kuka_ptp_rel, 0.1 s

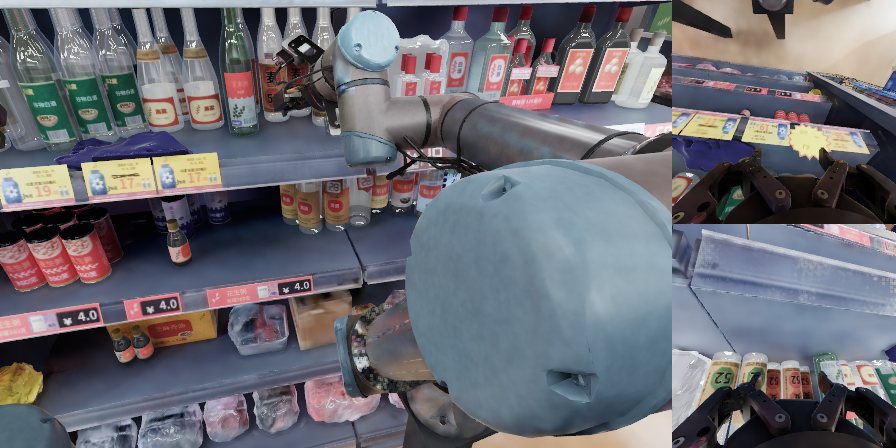R joints 82 -125 132 -156 -79 -4, 443 -176 710, 86 7 -50, -7 100 3, 87. L joints 72 -127 111 -101 -81 -15, 367 361 724, 50 0 -87, 0 100 0, 88. Camera -311 30 929, 79 -29 -54, -34 -94 0

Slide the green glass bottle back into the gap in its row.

R: PTP_REL {A1 2.07, A2 1.07, A3 -0.25, A4 -1.60, A5 -2.39, A6 0.74}
